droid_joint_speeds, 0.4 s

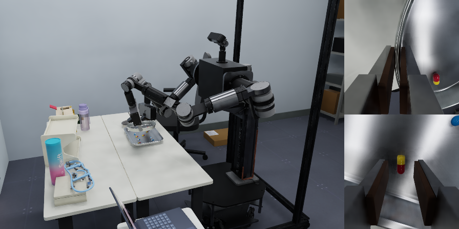R joints 143 -100 -107 -86 11 135 5, 450 -175 30, 4 2 -100, 35 -94 0, 20. L joints -160 -105 140 -50 -66 107 -47, 560 85 147, -28 -21 -94, -14 -96 25, 5. Camera 945 1677 829, -32 -88 -34, -94 34 0

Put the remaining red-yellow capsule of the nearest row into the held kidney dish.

[-0.01, 0.00, 0.00, 0.00, 0.00, -0.02, 0.00, 0.73, 0.00, 0.00, 0.00, 0.00, 0.00, 0.00, 0.00, 1.00]
